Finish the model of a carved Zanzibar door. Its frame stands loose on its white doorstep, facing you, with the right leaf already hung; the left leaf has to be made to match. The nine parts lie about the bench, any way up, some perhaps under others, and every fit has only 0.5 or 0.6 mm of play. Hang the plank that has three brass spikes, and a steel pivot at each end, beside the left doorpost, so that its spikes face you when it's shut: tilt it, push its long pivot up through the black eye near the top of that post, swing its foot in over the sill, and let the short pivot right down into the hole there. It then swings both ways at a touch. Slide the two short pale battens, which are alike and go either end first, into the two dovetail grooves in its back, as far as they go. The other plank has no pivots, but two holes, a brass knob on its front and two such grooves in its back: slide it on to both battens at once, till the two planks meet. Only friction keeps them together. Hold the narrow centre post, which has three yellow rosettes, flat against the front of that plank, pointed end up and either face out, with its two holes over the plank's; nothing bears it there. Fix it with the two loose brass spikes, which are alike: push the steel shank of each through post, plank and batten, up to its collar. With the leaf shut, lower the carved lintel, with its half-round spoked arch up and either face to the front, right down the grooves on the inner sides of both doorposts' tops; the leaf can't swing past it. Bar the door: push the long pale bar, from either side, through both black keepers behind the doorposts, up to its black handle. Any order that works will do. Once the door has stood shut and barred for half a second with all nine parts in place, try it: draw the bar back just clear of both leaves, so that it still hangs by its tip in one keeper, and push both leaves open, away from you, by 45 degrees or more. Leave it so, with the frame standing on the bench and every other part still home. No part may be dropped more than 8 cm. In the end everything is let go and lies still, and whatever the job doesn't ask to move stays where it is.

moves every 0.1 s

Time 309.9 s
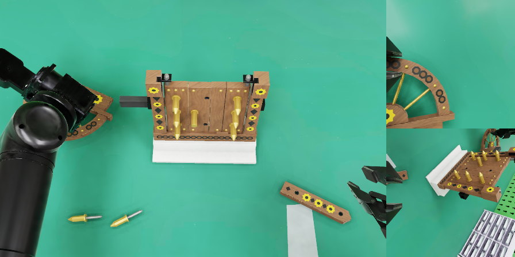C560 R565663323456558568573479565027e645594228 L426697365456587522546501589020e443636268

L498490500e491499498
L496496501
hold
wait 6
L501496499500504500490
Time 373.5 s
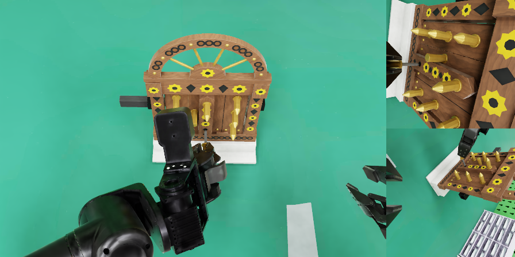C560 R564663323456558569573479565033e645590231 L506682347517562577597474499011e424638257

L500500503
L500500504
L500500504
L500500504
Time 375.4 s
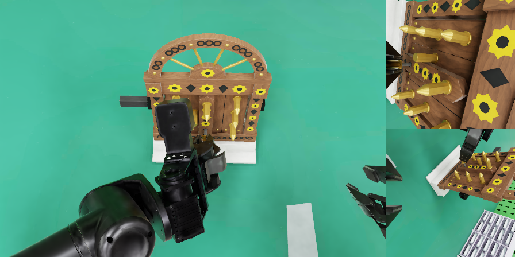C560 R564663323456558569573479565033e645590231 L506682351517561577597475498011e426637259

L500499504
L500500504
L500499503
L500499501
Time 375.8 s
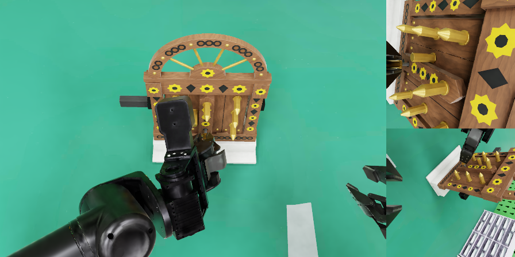C560 R564663323456558569573479565033e645590231 L506683352517561577597475498011e426637259

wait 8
L500499502
L500499503
L500499505
L500499506
L500499506
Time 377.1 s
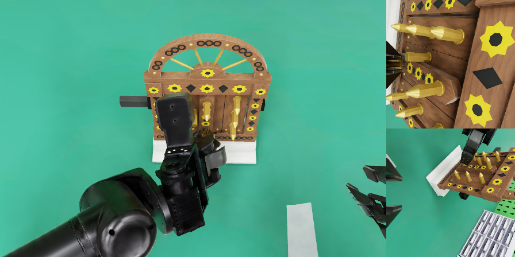C560 R564663323456558569573479565033e645590231 L506682353517561577597475498011e427637260

L500500505
L500500504
L500500503
L500500502
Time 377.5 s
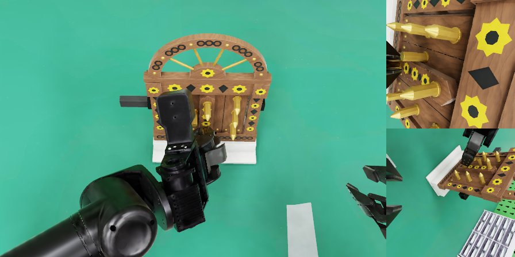C560 R564663323456558569573479565033e645590231 L507682355517561577597475498011e427637261

hold
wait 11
L500500501500500500490
L500500500
L500500500500500500510
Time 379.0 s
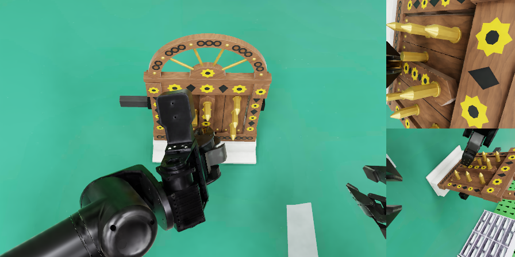C560 R564663323456558569573479565033e645590231 L507682355517561577597475498011e427636261

L500500500500500500510
L500500500500500500508
hold
hold
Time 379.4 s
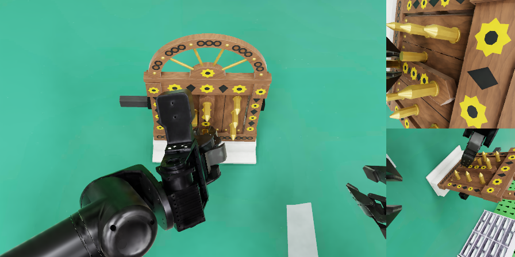C560 R564663323456558569573479565033e645590231 L507682355517561577597475498019e427637260

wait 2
L500500495
L500500491
L499502484
L498502478
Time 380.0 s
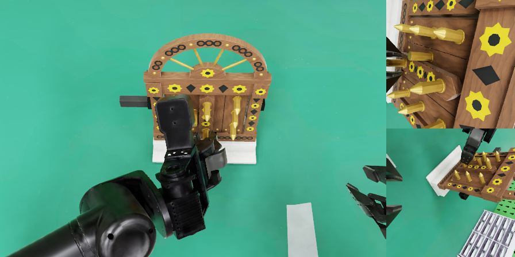C560 R564663323456558569573479565033e645590231 L506681351517561578597474499019e426637259

L499503479500501501500
L499502483
L497501485503503504517
L495500486505506506517
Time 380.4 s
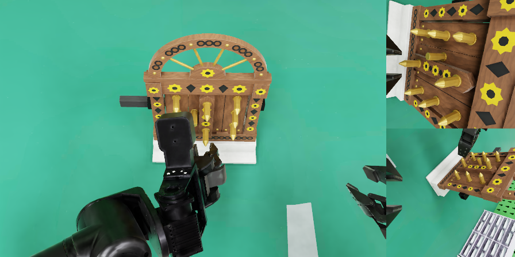C560 R564663323456558569573479565033e645590231 L506681345518558579597478494029e422637256

L493499490506509509511
L492497496508511511500
L491495501509511512500
L491495501509510513500
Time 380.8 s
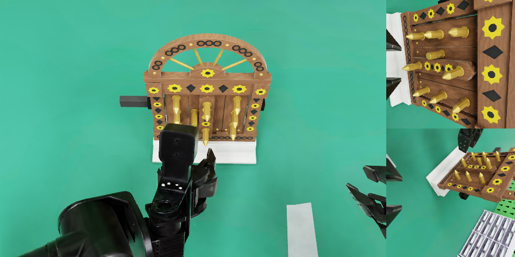C560 R564663323456558569573479565033e645590231 L503679344521552583598496478035e417633256

L491495501510510513500
L492495501510510513500
L490496501510510513500
L491495501510510513500
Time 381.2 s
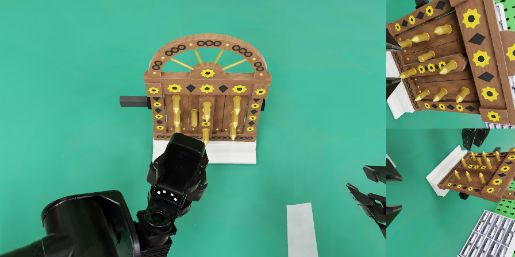C560 R564663323456558569573479565033e645590231 L499676345524543587592518465035e412628257

L490496501510509514500
L491496502510508514500
L490497503510508513500e493495498
L490498504510508513500e493495497
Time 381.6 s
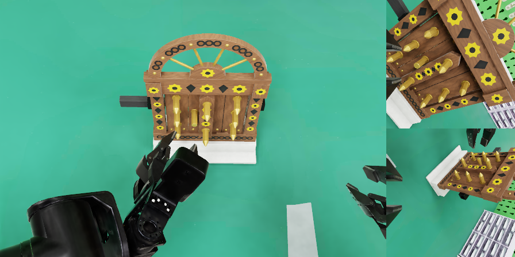C560 R564663323456558569573479565033e645590231 L496674346527535590581541459035e409625257

L487501505510506514500
L487501506511506514500
L486502507511506514500
L485503507510506515500
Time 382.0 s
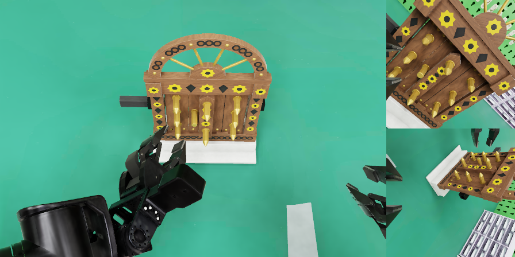C560 R564663323456558569573479565033e645590231 L491673349530525592567563461035e407623257

L485502508510505515500
L485501508511505514500
L486502508511505515500
L485503508511504515500
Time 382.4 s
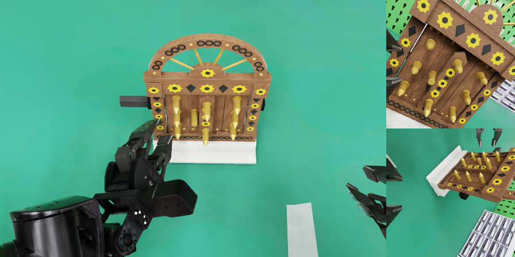C560 R564663323456558569573479565033e645590231 L486672352533517593549582469035e406620258

L486502508512503515500
L485503508512503515500
L486503508511503514500
L486502508511502514500
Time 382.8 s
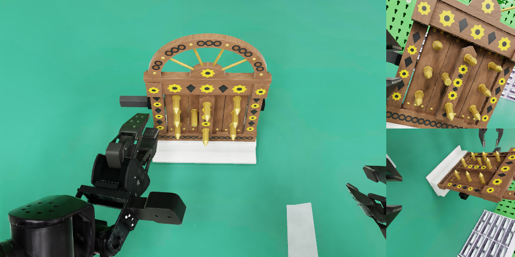C560 R564663323456558569573479565033e645590231 L481672356534507594529594482035e406619259

L487501507511502514500
L489502506510501512500
L491502505507500509500
L493502503506501508500
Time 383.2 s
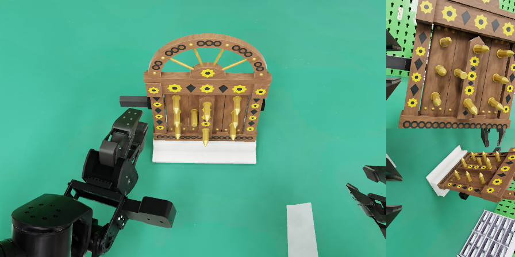C560 R564663323456558569573479565033e645590231 L477672358535500594513599494035e407619260

L493501504506501507500
L493502504506500507500e502504498
L495501502504500506500e501504498
L495503501503500504500
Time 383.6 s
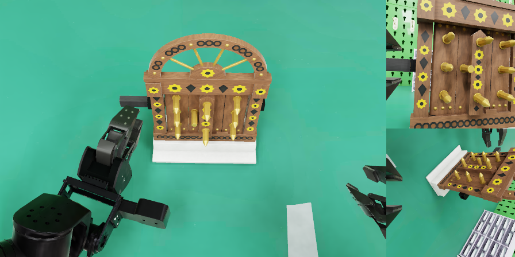C560 R564663323456558569573479565033e645590231 L475672360536497593504600502035e407620260

L494501503504500505500
L496503501502500504500
L499502500
hold
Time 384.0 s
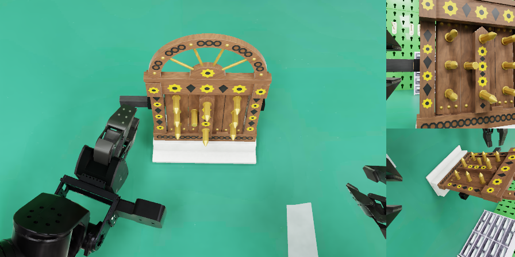C560 R564663323456558569573479565033e645590231 L474672360536496593500600505035e408620260

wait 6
L501500503
L502500505499500500500
L504499509498499499500
L505499513497499499500
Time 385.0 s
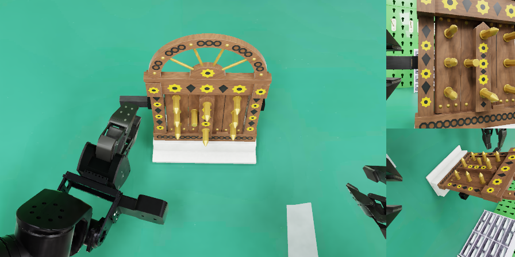C560 R564663323456558569573479565033e645590231 L475673362536498593500600502036e409620261

L505497512
L502497509499500500500
L500499505499500500465
L500498502500499500465
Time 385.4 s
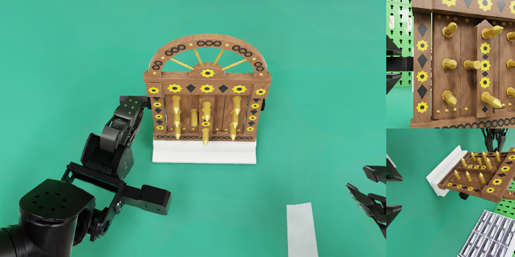C560 R564663323456558569573479565033e645590231 L476672365536499593500600501022e410619263

L500499501500499500477
L500500500499500499481
L500500500499500499481
L500500500500500500481
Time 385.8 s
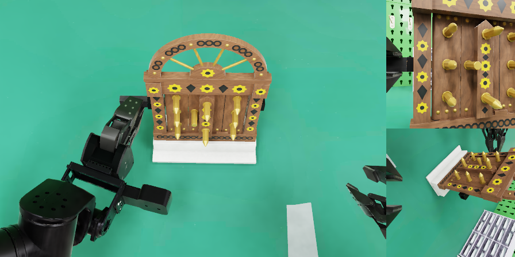C560 R564663323456558569573479565033e645590231 L476672365536500593500600500020e410619263

L497500500
L495500500
L490500501
L486500501
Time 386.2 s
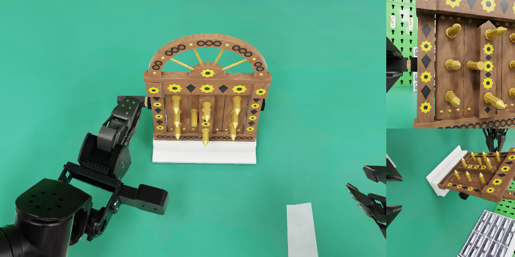C560 R564663323456558569573479565033e645590231 L474672365536500593500600500020e409619262

L479500501
L475500501
L468500501
L463500502
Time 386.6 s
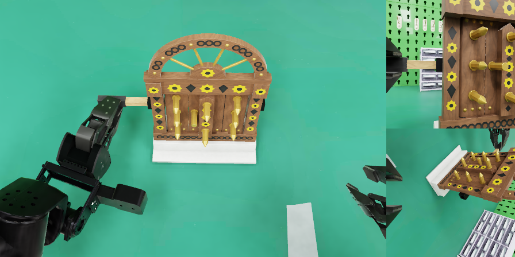C560 R564663323456558569573479565033e645590231 L464672366536500593501600500020e405617260

L474500501
L475500501
L469500501
L469500501
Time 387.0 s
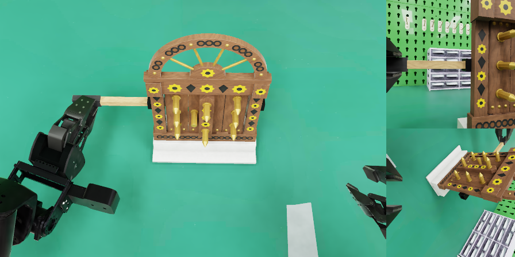C560 R564663323456558569573479565033e645590231 L454672366536500593501600500020e402614257

L471499501
L471500501
L470500501e493499491
L477500501e495501492
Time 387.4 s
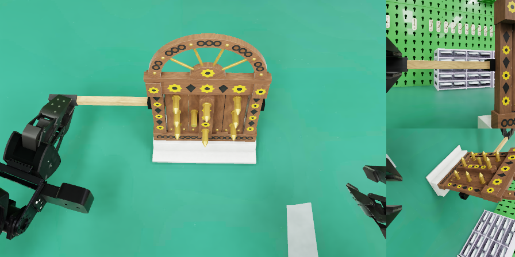C560 R564663323456558569573479565033e645590231 L443672366536500593500600500020e399613254

L480500500
L482500500
L486500500
L491500500
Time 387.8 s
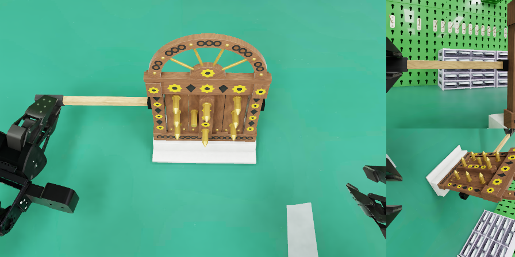C560 R564663323456558569573479565033e645590231 L437672366536500593500600500020e398613253

L492499500
L491499500
L490499500
L491499501
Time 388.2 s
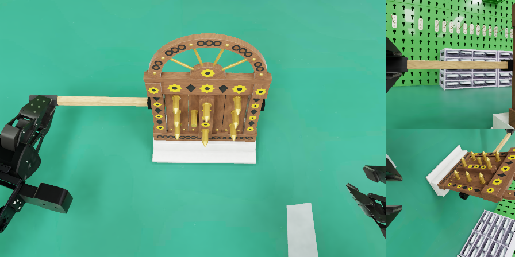C560 R564663323456558569573479565033e645590231 L435672366536500593500600500020e398613253

L492499501
L493499500
L495499500
L497500500
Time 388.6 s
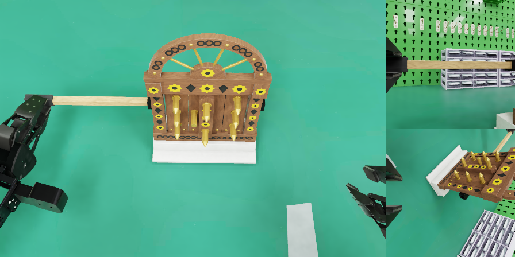C560 R564663323456558569573479565033e645590231 L433672366536500593500600500020e398612253

hold
hold
hold
R497501502503499498467 L498501500
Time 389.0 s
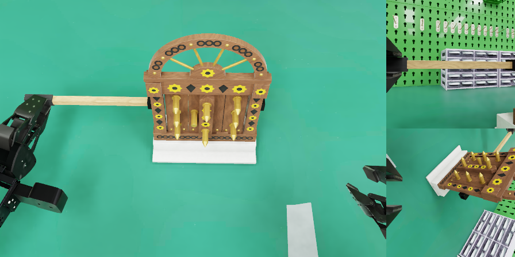C560 R564663323456558569573479565033e645590231 L433672366536500593500600500020e398612253

R493502505505498496467 L498502500
R484504506508497494479 L499503500
R480505508512496492500 L498504499
R475508507513495491500 L499503499499500500526
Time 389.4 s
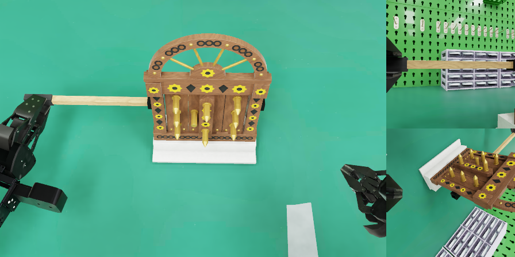C560 R559663327459550576567460563000e642594237 L433672366536499593500600501021e398613253

R475509508513495490500 L499503499499500500526
R474509508513496489500 L499502499500500500522
R475508509513497489500 L499502499500500500507
R473508508513496489500 L499502495
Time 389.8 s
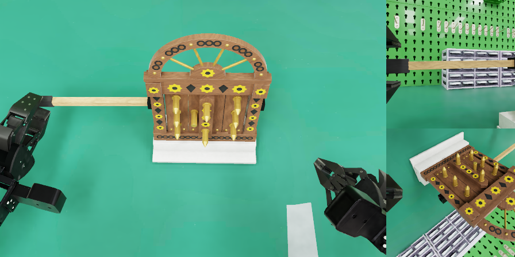C560 R550665332462539584556437554000e637601247 L432673366536499593500600501045e398613253

R474508509513497488500 L498501491
R474509509513497488500 L494500482
R473508509513497488500 L492500476499500499500
R474509509513498487500 L493501472496500496500
